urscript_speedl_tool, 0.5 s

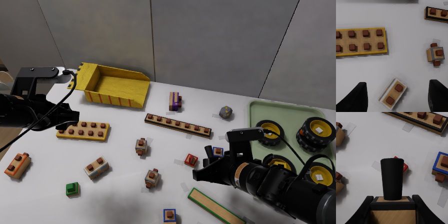R 109 560 287, -33 73 59, 94 21 27, 30. L -240 461 350, 25 82 52, 97 -18 -18, 51. Camera 693, 0 78 62, 100 0 0

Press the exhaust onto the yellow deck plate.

speedl(in_tool([0.035, -0.024, -0.022, 0.16, 0.29, -0.33]), a=5) # right
rq_move(255) # right
speedl(in_tool([0.022, 0.114, 0.045, -0.34, -0.22, 0.22]), a=5) # left
rq_move(125) # left
